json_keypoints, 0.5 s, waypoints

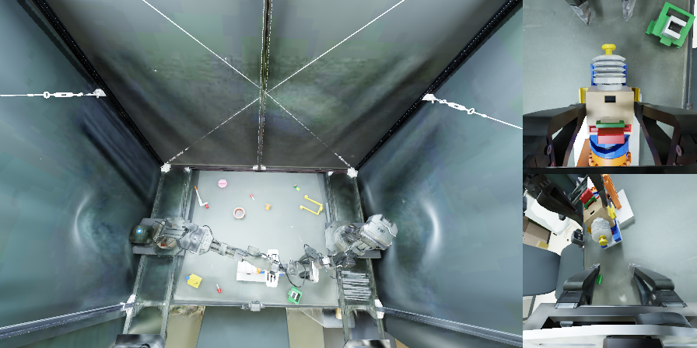R -155 -204 65, -16 84 -52, 83 -17 -53, 56. L -154 -75 112, -3 -21 -98, -100 5 2, 52. Camera -196 16 1252, 43 -2 -90, 1 -100 3
{"right": {"points": [-135.3, -304.5, 127.7, -186.6, -197.4, 85.6, -123.1, -210.2, 45.1]}, "left": {"points": [-150.4, -50.0, 229.2, -190.4, -73.2, 112.7, -118.3, -77.1, 111.1]}}

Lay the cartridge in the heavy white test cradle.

{"right": {"points": [-135.4, -304.3, 127.7, -187.0, -197.1, 85.9, -122.8, -210.1, 44.8]}, "left": {"points": [-151.7, -65.9, 227.0, -185.6, -90.0, 110.5, -125.6, -93.2, 109.2]}}
